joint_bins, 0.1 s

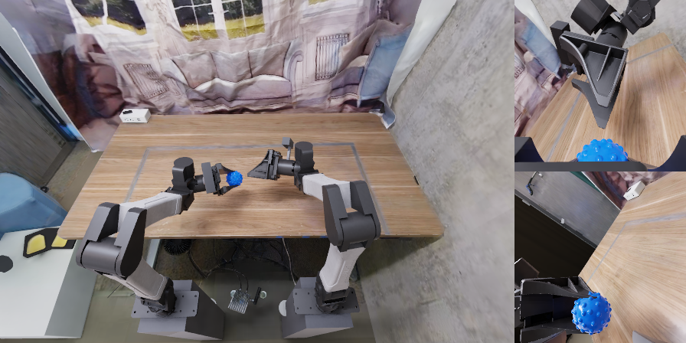R joints 8 104 58 27 -63 36, 381 -32 164, 30 94 -14, 54 -29 -79, 74. L joints -12 93 45 31 59 44, 378 38 150, 31 -94 -16, -85 -20 -49, 45. Camera -113 -40 814, 62 -1 -79, -2 -100 -1

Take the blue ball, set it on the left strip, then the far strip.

121 125 127 117 121 120 254 135 120 119 131 126 121 1
